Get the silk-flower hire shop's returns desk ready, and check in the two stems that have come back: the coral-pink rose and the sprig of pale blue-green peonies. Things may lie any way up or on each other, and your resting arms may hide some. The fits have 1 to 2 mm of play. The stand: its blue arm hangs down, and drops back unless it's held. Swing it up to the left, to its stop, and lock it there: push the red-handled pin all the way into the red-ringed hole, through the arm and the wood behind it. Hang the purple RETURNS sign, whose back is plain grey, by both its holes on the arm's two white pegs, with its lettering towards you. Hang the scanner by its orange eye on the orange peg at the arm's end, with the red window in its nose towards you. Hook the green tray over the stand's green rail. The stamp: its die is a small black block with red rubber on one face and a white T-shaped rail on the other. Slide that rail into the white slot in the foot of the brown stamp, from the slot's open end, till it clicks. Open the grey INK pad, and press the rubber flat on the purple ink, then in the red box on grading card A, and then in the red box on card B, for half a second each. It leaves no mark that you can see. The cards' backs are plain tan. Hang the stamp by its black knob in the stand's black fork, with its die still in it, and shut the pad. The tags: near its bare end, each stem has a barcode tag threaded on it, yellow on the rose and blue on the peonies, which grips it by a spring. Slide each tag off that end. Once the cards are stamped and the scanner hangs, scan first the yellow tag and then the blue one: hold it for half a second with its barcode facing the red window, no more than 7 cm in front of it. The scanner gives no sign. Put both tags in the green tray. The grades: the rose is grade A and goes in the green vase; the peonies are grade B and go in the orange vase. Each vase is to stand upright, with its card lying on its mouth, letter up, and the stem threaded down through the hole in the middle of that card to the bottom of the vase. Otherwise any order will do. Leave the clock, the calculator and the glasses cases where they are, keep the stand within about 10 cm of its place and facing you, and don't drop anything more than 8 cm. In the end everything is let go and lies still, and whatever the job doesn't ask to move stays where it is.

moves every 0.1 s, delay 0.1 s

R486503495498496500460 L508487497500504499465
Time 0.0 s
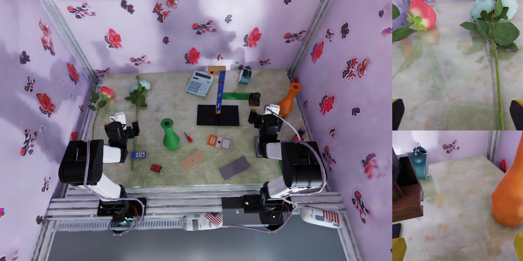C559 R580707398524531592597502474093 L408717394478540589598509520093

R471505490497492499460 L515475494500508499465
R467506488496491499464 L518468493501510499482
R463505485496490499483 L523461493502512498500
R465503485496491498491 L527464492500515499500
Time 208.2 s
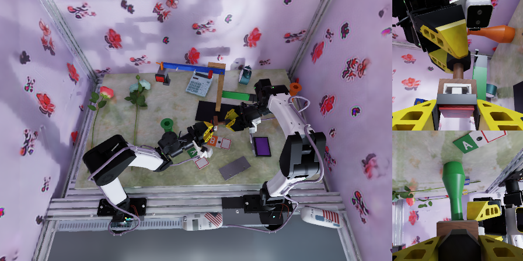C559 R529684369420560495502494400030 L517684363587490549514599495029

L500501503
L500501503
hold
hold
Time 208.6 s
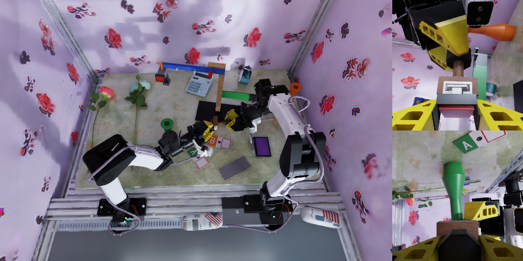C559 R529684369420560494502494400030 L517684364586491550514599495029

hold
hold
hold
hold
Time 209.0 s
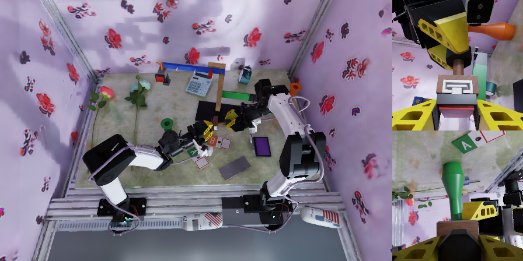C559 R529684368420560494502493400030 L517684364586491550514599494029

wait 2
L500501500
L500501502
L500501504
L500501506
L500501507
L500501508
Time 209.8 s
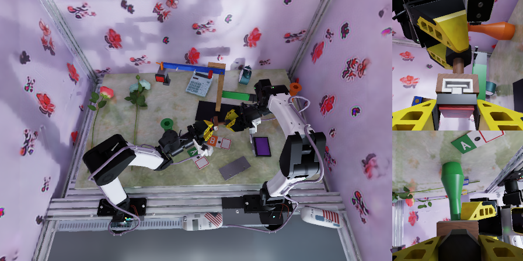C559 R529684368420560494502493400030 L517684365586491550513599494029

L500501507
L500501507
L500501506
L500501506
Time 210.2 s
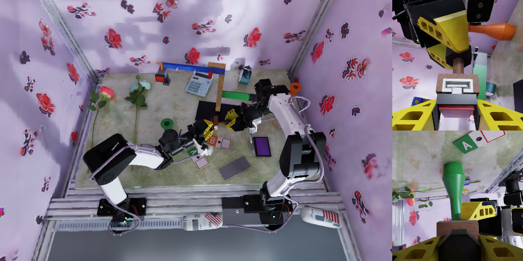C559 R529684369420560495502494400030 L517684365586491550513599494029

L500501506
L500501506
L499501505
R498500498 L499500504
R498499497 L498500503
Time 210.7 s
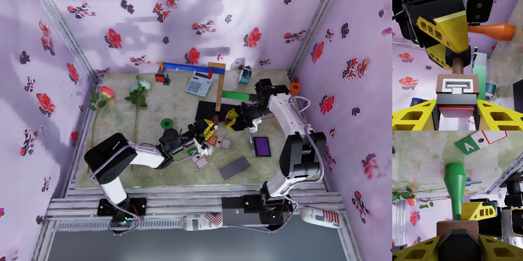C559 R529685369420560495502495400030 L517684366587491549513599494029

R498499497 L499500503
R498499497 L499500503
R498499497 L499500504
R498499497 L498499505
R498499497 L498499506
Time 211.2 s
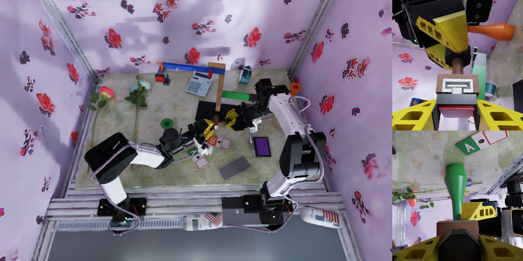C559 R530685369421561496501495400030 L517684366587492549513599494029

R498499496 L498499508
R498499496 L498500507
R498499495 L498499506
R498499495 L498499505
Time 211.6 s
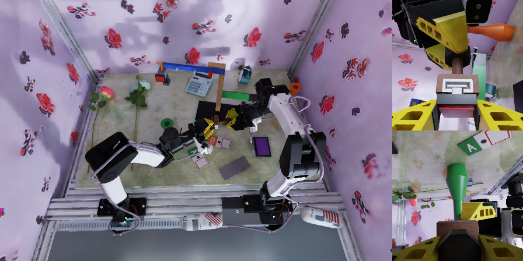C559 R530685370421561497501496400030 L517685367587492548513599494029

R497499494498499501490 L498499505
R497499494498499501490 L498499505
R497499494497499502490 L497499505
R497499494497499502490 L497499505
R497499494497499502490 L497499505
R497499494497499502490 L498499505
R497499494497499502490 L498499505
R497499494497499502490 L497499502
R497499494497499502490 L497499499
R497499494497499502490 L497499498
R497499494497499502490 L497499495
R497499494497499502490 L497498492
R498499494498499501490 L497498492
R497499494498499501490 L497499492
R497499494497499502490 L496499492
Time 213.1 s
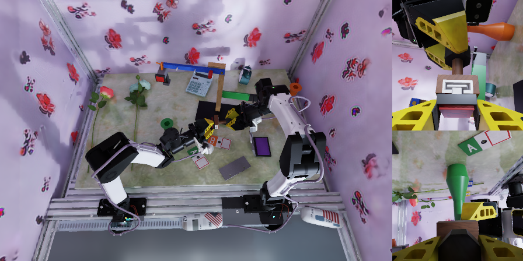C559 R530685370421561497501496400030 L518685367587491549513599494029

R497499494497499502490 L496499492500499500521
R497499494498499501490 L496499492500499500521
R498499496 L497499491500500500514
R501500503 L498499489
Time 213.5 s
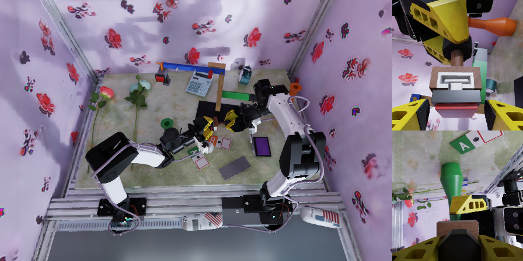C559 R528685367420560492503491400030 L516685368585492553513599494049

R503500506503501500490 L500497489501503499500
R503500506503501500490 L502496491501503499500
R502500506503501500490 L503497493501503499500
R501500505 L502497495
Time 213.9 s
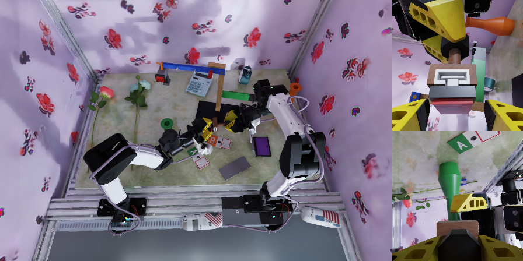C559 R528684367420560492503491400030 L516685366585492552513599494049

R501500505 L501497497
R501500505 L501497497
R501500504 L501498498
R501500503 L501498498
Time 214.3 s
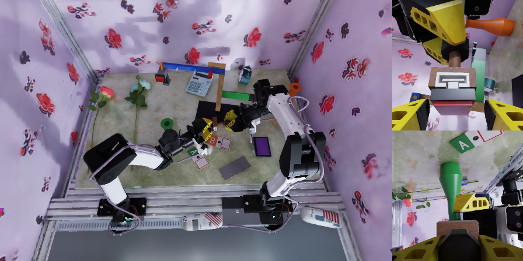C559 R528684368420560493503493400030 L516685366585492552513599494049

L501498499
L501498499
hold
hold
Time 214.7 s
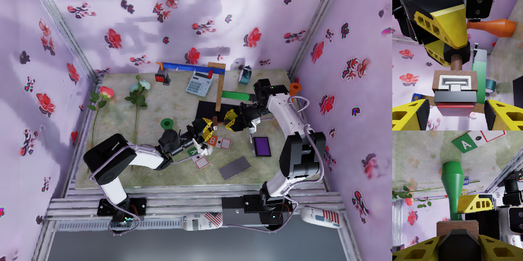C559 R528684368420560494503494400030 L516684366585491551514599494049

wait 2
L496501498
L492501496
R505499499 L482502490
R509498499 L475500486499499500500
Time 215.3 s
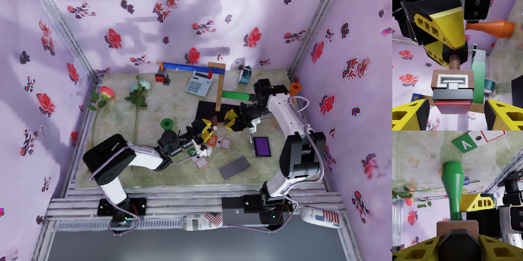C559 R529684368420560494503494400030 L514685364586492551513599494049

R518496499500499499490 L468497483494498499531
R524494496501497497490 L466494483489497498531
R526494495504494493490 L465495484482496498515
R526498494506491489490 L465504485475495501500
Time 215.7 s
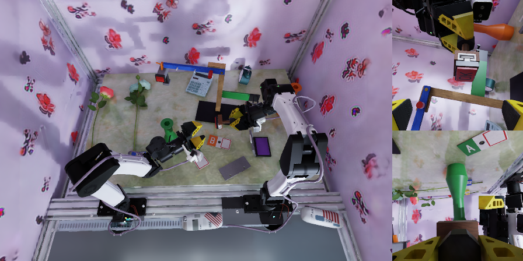C559 R535682370420561498501499400030 L504678355586488550519598490080

R525504492508489484490 L465514487470494504500
R526507492509487481490 L465522488466493506500
R527508493511487479490 L464530489463492508500
R528506494513486478490 L464536489461492510500
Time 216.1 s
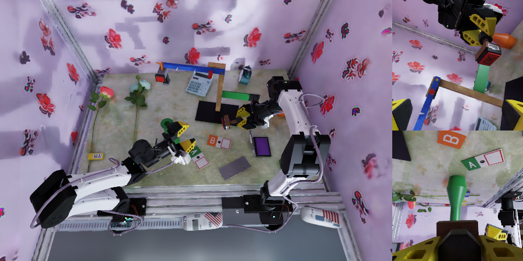C559 R542683369430571499511510401030 L493669348585491553527592472080

R530505494514486478490 L463538489461492511500
R530502494515486477490 L463534488461492511500
R531499493515486476490 L462526488462492509500
R532497493515485475490 L461519485463492507500
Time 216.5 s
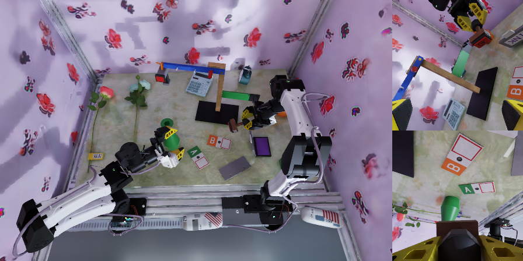C559 R549686369444583502525520405030 L482671343582509556528580447080

R534497494513485474490 L462519483465493507500
R535498495512485473490 L465520480465495507500
R536499495511485472490 L473520482471497507500
R537498495511485471490 L480520484475498507500
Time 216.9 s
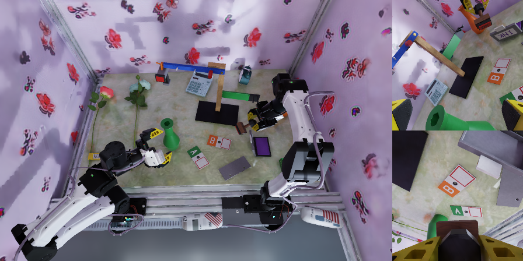C559 R557687369461592506542524412030 L471669339578522558533565431080

R538497495511485471490 L488519487482500506500
R538498496511485471490 L492514491488500505500
R537501497511485471490 L494508494492500504500
R536505499511485470490 L495504496495500503500
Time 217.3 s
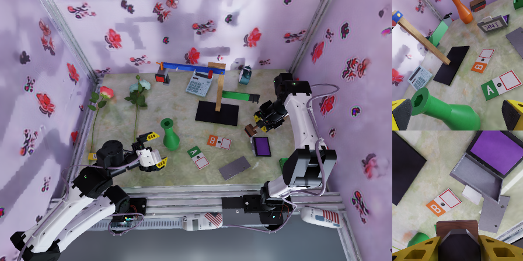C559 R565686367481597512558521421030 L469674337578532555531557424080

R533511501512485470490 L496501497496500502500
R529515504514485471490 L496500498497499502500
R524520507516485472490 L497500498497500502500
R522521510517485472490 L498501499
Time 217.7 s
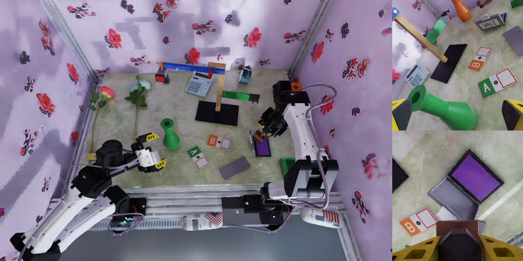C559 R572693363500598518571512431030 L468673336577533554530556423080

R521520514519485472490 L499503500
R521518517520486472490 L500504500
R520516519519488475490 L501503501
R518512520518491479490 L501502501
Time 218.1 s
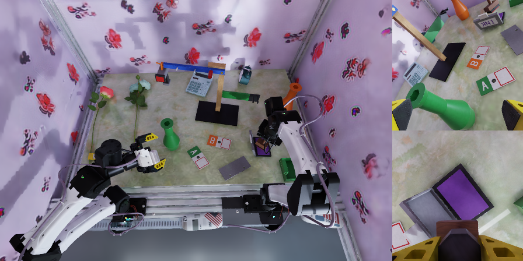C559 R574705361515594529583504444030 L468674336577535554530555422080

R515505521515494483490 L501501501
R512501520513496487490
R510498519512498489490
R508499515510499491490
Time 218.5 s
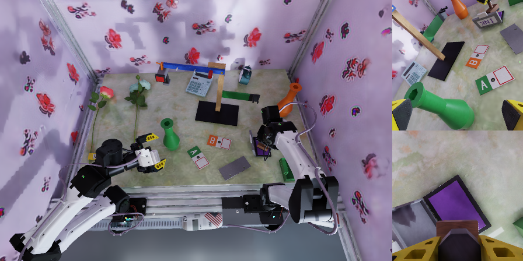C559 R576710363521591536586501449030 L468674336577535553530554421080

R508498513509499492490
R507498513508500492490
R507498512508500492490
R507498511507500493490
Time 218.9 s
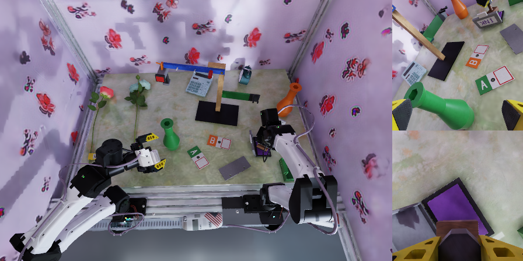C559 R576713363521590538586501450030 L468674336577536553530554421080

R507498511506500493490
R507495511506500493490
R507493510506501493490
R507493509506501493490
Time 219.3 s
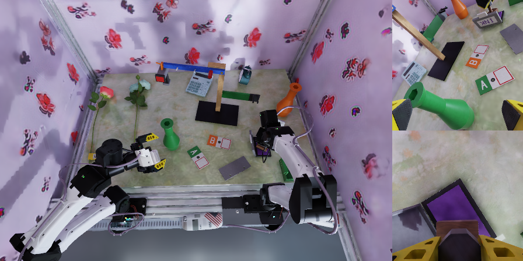C559 R576714364521589539587501450030 L468674336577536553530554421080

R508494509505501493490
R507494508505501493490
R507494508504501494490
R505495505503501495490
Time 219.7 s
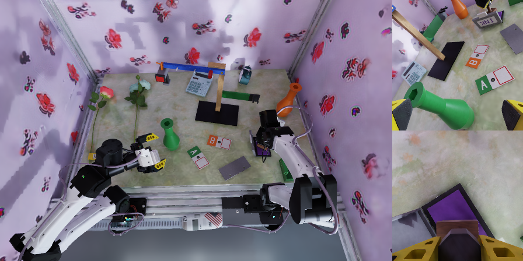C559 R577713365524587542587500450030 L468674336577536553530554421080

R504497503502500497490
R502498501
hold
hold
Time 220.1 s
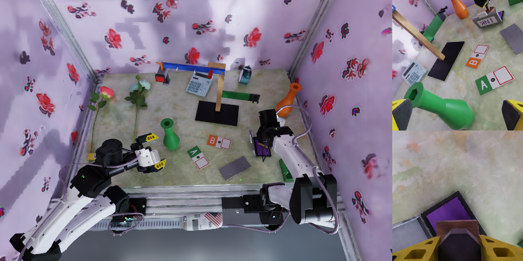C559 R578713366527586543586498450030 L468674336577536553530554421080

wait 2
R499502499
R499503500
R498506500
R497507502
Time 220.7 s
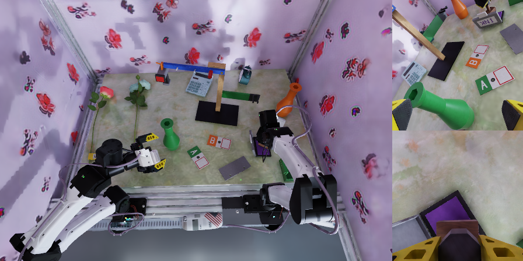C559 R578713366527586543587498450030 L468674336577536553530554421080

R497508502
R497508502
R498506502
R498506502
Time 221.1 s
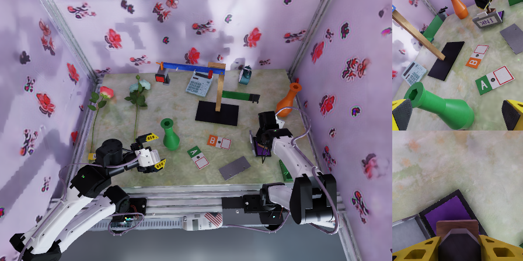C559 R578715366527586544587498450030 L468674336577536553530554421080

R498504502
R498504501
R498506499498501501490
R498507498497501501490
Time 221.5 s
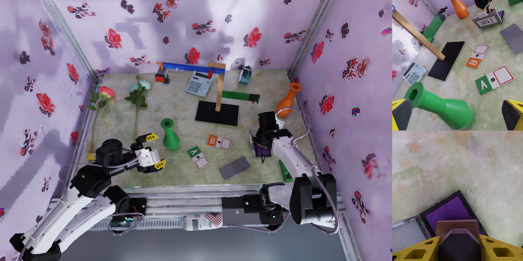C559 R578715366527585544587499451030 L468674336577536553530554421080

R498509497496501502490
R498510495496500502490
R497511494495500502490
R497512493495500502490
R497512493495500502490
R497512493495500502490
R497512493495500502490
R497512493495500502490
R497512493495500502490
R497511493495500502490
R497512493494500502490
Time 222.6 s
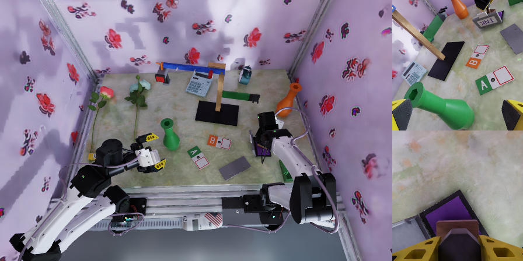C559 R578716366527585544587498451030 L468674336577535553530554421080

R497511493495500502490
R497511493495500502490
R497511493495500502490
R497511493494500502490
R497512493494500502490
R498509494495500502490
R498507495496500502490
R498501497497501501490
R499495499499501501490
R499482500
R499470500
R499450500
R499436500
R494432495500499501490
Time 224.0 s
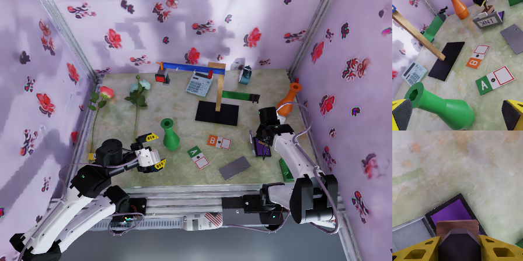C559 R577705368527585545587499451030 L468674336577535553530554421080

R490435489498497501490
R478453481496492501490
R470467477496488501490
R474482478495490500490
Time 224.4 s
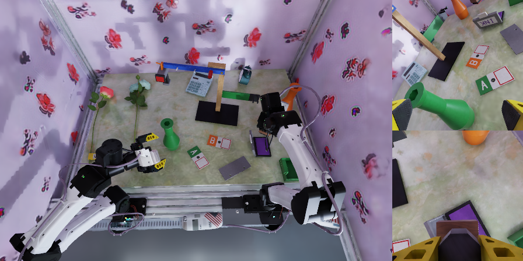C559 R571688368522585549591500459030 L468674336577535553530554421080

R472486479497489500490
R469485483499488501490
R468485485501488501490
R468487486501488501490
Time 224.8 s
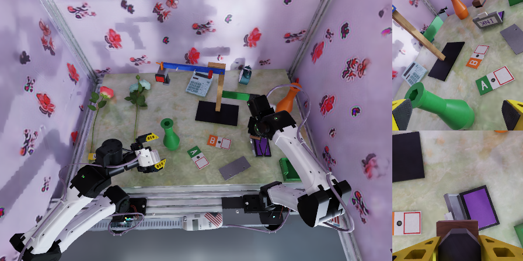C559 R559688363514587548597497476030 L468674336577535553530554421080

R466491486502488501490
R468493487502489501490
R468498488502489501490
R469504489502489501490
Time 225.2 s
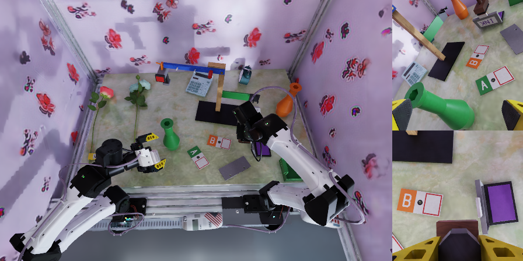C559 R546688358505587550600498494030 L468674336577535553530554421080

R467509489501488501490
R464512491501487501490
R461512493502487502490
R460513495502487502490
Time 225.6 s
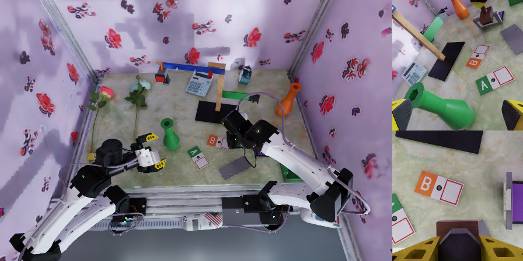C559 R535692353496587549599497512030 L468674336577535553530554421080

R459514495502487502490
R458514496502486502490
R458514495502485502490
R458515495502485501490
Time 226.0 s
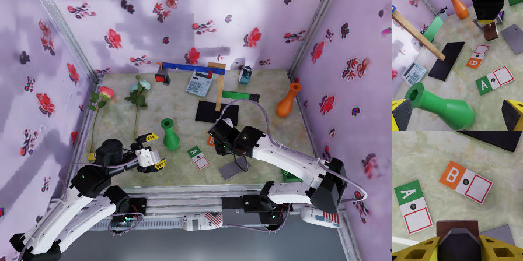C559 R523698350488587548596497528030 L468674336577535553530554421080

R457516494501484502490
R457517494501484502490
R461519495501485502490
R465518495500487502490
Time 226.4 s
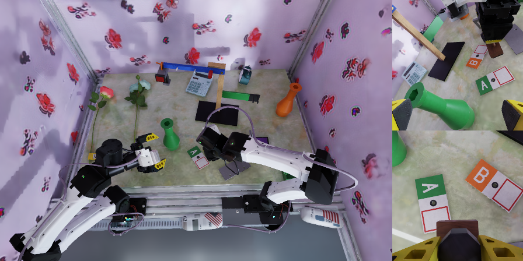C559 R512704347482586547591496542030 L468674336577535553530554421080

R470516495500489503490
R477511496499491503490
R483511497499493503490
R487511498499495502490
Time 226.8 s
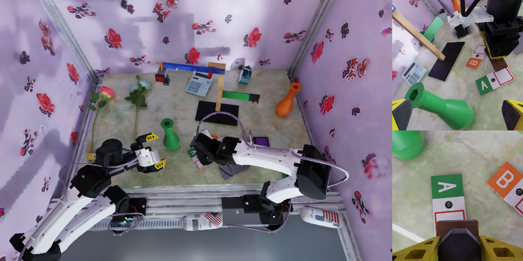C559 R506709346478586546587496549030 L468674336577535553530554421080

R489513498499496502490
R490512498499497502490
R491511498499497502490
R491507498499497502490
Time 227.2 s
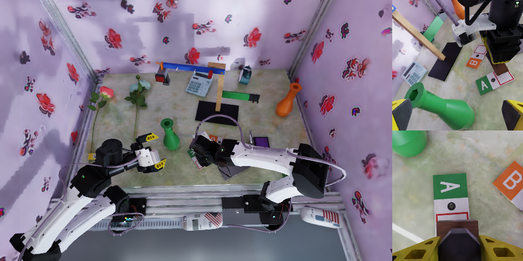C559 R505713346477586546586496550030 L468674336577535553530554421080

R492507498498497502490
R492507498498497501490
R493508498498498501490
R494507498
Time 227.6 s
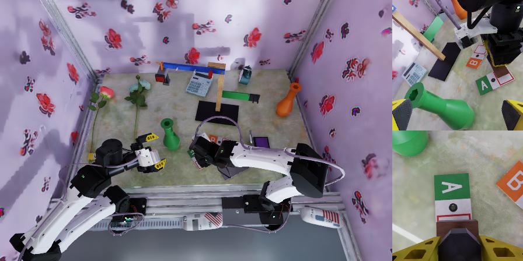C559 R504714346476585546586497551030 L468674336577535553530554421080

R494504498
R494502498
R494502498
R495502498
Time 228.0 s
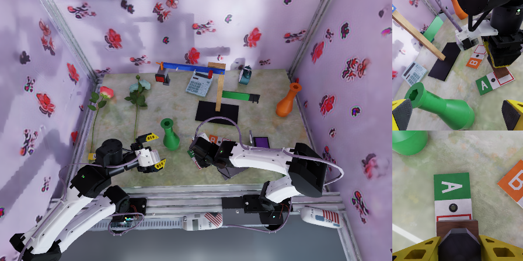C559 R504715346476585546586497551030 L468674336577535553530554421080

R495502498
R496500498
R497499499
R498498500
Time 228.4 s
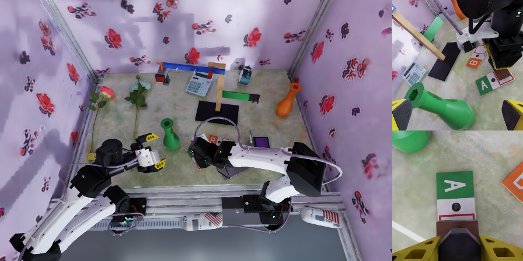C559 R503716346475586544585498552030 L468674336577535553530554421080

R498498500
R499498501
R499498501
R499498501
R499498501
R499498501
R499498501
R499498501
R499498501
R499498501
R499498501
R499498501
hold
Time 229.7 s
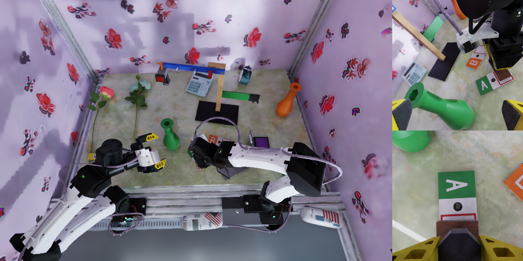C559 R503716346475586544585498552030 L468674336577535553530554421080

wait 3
R500502500
R500503500501499500490
R500506500502499501490
R500508500503498501490
R502512500503499501490
